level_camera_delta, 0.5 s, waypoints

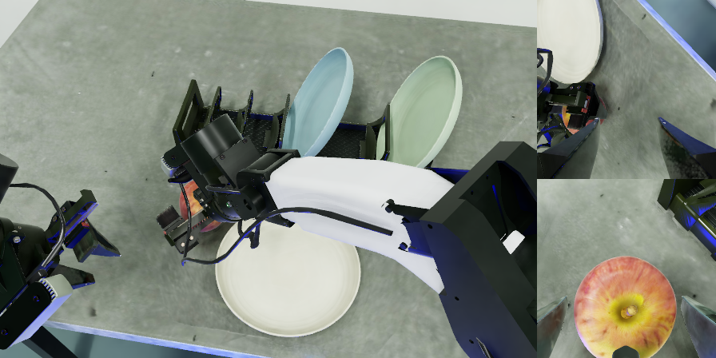R -94 579 379, -40 81 43, 73 0 68, 88. L -193 484 240, 47 83 30, -70 56 -44, 44. Camera 614, 0 80 60, 100 0 0

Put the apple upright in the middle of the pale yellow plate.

R497504503500500500447 L500500500500500500501
